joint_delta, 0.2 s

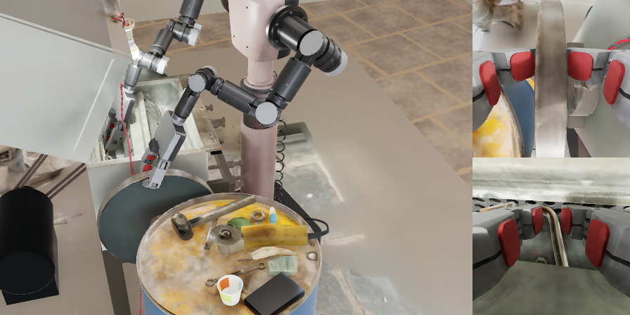R joints -60 100 -142 52 -3 -62 -116, 595 -242 -110, 43 1 -90, -18 -98 -9, 32. L joints -134 -83 139 -86 -21 86 -37, 619 279 82, 46 -12 -88, -25 -97 0, 12. Torso joints 148. Base. Head -10 60. Camera 1078 1781 1378, -38 -70 -61, -88 48 0

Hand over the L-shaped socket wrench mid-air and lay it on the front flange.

R500501501500500501500499 L500500500500500500500499 B500500500 E500500
